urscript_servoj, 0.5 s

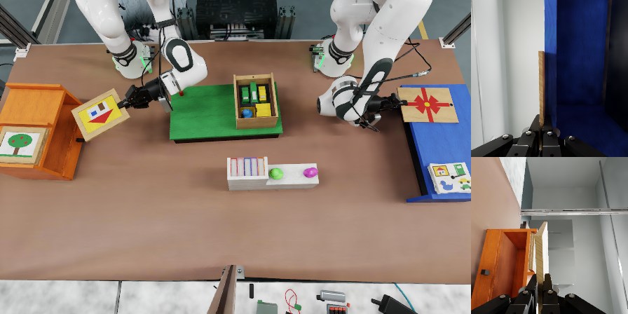R joints -51 -29 106 -142 -51 98 52, 387 -409 271, 50 -87 -1, 1 -1 100, 9. L joints 1 19 -15 -151 76 83 -82, 322 720 172, -2 100 -1, 0 -1 -100, 5. Camera 853 32 1049, -32 -1 -95, 0 100 -1
servoj([-0.8949, -0.4975, 1.8583, -2.4795, -0.8908, 1.7088, 0.9053]) # right
rq_move(229) # right
servoj([0.0108, 0.3267, -0.2676, -2.6422, 1.3288, 1.4424, -1.4342]) # left
rq_move(240) # left

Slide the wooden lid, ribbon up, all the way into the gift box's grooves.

servoj([-0.7433, -0.4627, 1.8819, -2.4587, -0.8844, 1.6808, 0.8936]) # right
rq_move(254) # right
rq_move(254) # left
